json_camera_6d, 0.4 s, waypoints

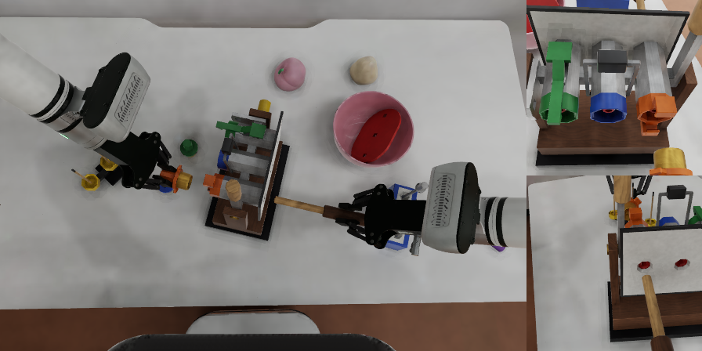R 128 59 635, -71 3 71, 23 -93 27, 17. L -152 0 651, 46 42 79, -26 91 -33, 16. Camera 782, 3 -27 -96
{"right": {"position": [0.128, 0.059, 0.635], "rotation": [-0.667, -0.356, -0.654, 0.233, -0.934, 0.270], "gripper": 0.017}, "left": {"position": [-0.152, 0.000, 0.651], "rotation": [0.849, 0.054, -0.525, -0.261, 0.908, -0.328], "gripper": 0.016}}

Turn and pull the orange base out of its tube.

{"right": {"position": [0.129, 0.060, 0.636], "rotation": [-0.667, -0.355, -0.655, 0.232, -0.934, 0.271], "gripper": 0.000}, "left": {"position": [-0.227, 0.006, 0.630], "rotation": [0.836, 0.475, -0.276, -0.497, 0.868, -0.011], "gripper": 0.000}}
